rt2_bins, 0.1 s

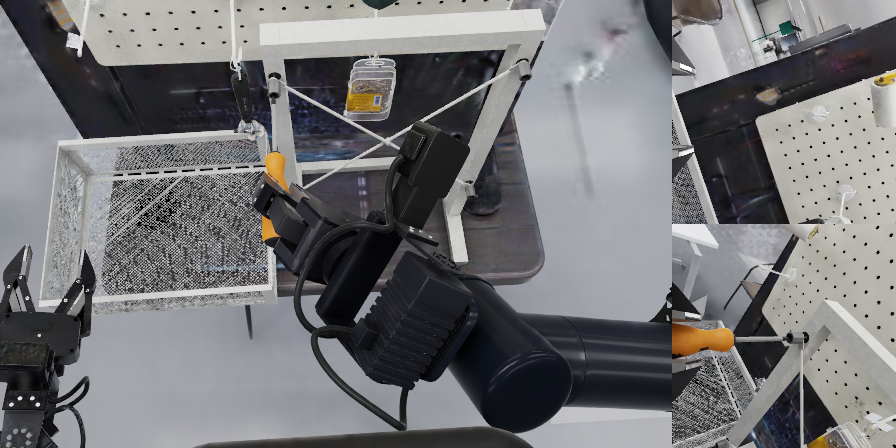R 392 46 422, 74 49 -46, 2 -71 -70, 28. L 390 327 280, 100 2 -1, 1 -94 -34, 54. Camera 137 0 925, 41 -1 -91, -3 -100 0

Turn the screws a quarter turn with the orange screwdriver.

0 128 128 128 128 128 128 255 128 128 128 128 128 128 124
